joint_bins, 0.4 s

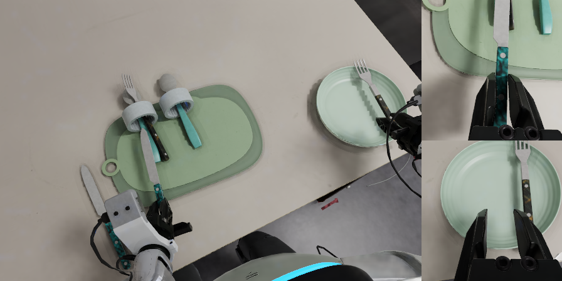R joints 68 -83 -33 -7 88 6 13, 211 -383 86, 77 -6 -63, -9 -100 -1, 26. L joints -2 54 -36 -52 -86 19 63, 231 80 54, 73 -25 -64, -10 -96 27, 12. Camera 86 39 675, 34 -14 -93, -38 -92 0

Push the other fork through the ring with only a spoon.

125 128 133 146 127 125 142 83 127 127 127 128 129 128 129 0
